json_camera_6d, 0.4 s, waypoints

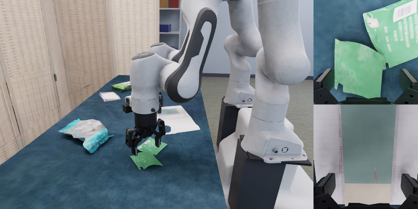R 3 23 1116, -1 93 38, 21 37 -91, 85. L -36 157 749, 1 92 39, 83 -22 51, 85. Camera 469, 0 -93 -38
{"right": {"position": [0.003, 0.023, 1.116], "rotation": [0.979, -0.071, 0.193, 0.205, 0.370, -0.906], "gripper": 0.085}, "left": {"position": [-0.036, 0.157, 0.749], "rotation": [-0.557, -0.317, 0.767, 0.830, -0.223, 0.511], "gripper": 0.085}}

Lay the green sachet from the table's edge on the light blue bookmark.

{"right": {"position": [0.003, 0.023, 1.117], "rotation": [0.979, -0.073, 0.192, 0.205, 0.370, -0.906], "gripper": 0.085}, "left": {"position": [-0.036, 0.174, 0.727], "rotation": [-0.489, -0.323, 0.810, 0.872, -0.187, 0.452], "gripper": 0.085}}
